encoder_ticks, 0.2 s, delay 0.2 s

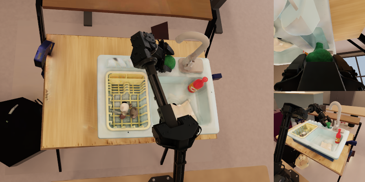R joints 12 42 -40 -46 105 -65, 427 -23 116, -15 -74 -66, 96 -27 8, 48. Camera 158 244 775, 25 -22 -94, -10 -97 20
2186,2526,1596,1527,3237,1305,48

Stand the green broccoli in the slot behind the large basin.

2184,2516,1625,1545,3206,1326,35
